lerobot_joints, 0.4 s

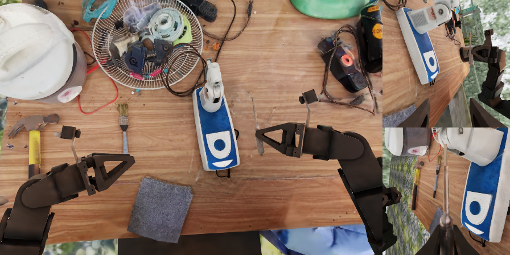R joints -16 39 21 -110 -97 -20 59, 395 -146 179, 27 82 -50, 19 -55 -81, 13. L joints 0 -35 -8 112 103 8 -58, 348 156 183, 33 -91 -26, -20 -34 92, 42. Camera 298 54 716, 22 -7 -97, -5 -100 6
{"right_j1.pos": -15.6, "right_j2.pos": 39.4, "right_j3.pos": 20.6, "right_j4.pos": -109.6, "right_j5.pos": -96.6, "right_j6.pos": -19.7, "right_j7.pos": 59.5, "right_grip.pos": 13, "left_j1.pos": 0.2, "left_j2.pos": -35.0, "left_j3.pos": -8.2, "left_j4.pos": 111.9, "left_j5.pos": 103.0, "left_j6.pos": 7.6, "left_j7.pos": -57.7, "left_grip.pos": 42}

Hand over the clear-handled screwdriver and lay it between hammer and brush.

{"right_j1.pos": -11.4, "right_j2.pos": 23.5, "right_j3.pos": 19.2, "right_j4.pos": -104.5, "right_j5.pos": -103.7, "right_j6.pos": -6.3, "right_j7.pos": 54.7, "right_grip.pos": 0, "left_j1.pos": 1.2, "left_j2.pos": -21.1, "left_j3.pos": -14.2, "left_j4.pos": 109.0, "left_j5.pos": 102.8, "left_j6.pos": 1.5, "left_j7.pos": -54.7, "left_grip.pos": 42}
